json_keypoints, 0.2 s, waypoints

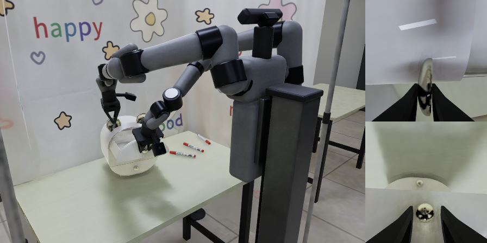R 308 244 199, 42 -5 -91, 13 99 1, 32. L 531 253 257, -1 -8 -100, -95 30 -1, 16. Camera -587 808 694, 72 -61 -34, -64 -76 0
{"right": {"points": [257.7, 250.4, 308.2, 304.3, 218.6, 199.2, 311.1, 270.2, 199.5]}, "left": {"points": [532.7, 263.3, 376.3, 514.0, 258.8, 256.5, 548.5, 247.8, 257.0]}}

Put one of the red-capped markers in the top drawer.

{"right": {"points": [226.6, 232.8, 303.3, 273.5, 201.0, 194.2, 280.1, 254.0, 194.7]}, "left": {"points": [531.9, 261.7, 375.3, 519.4, 255.3, 255.6, 541.6, 248.2, 255.9]}}
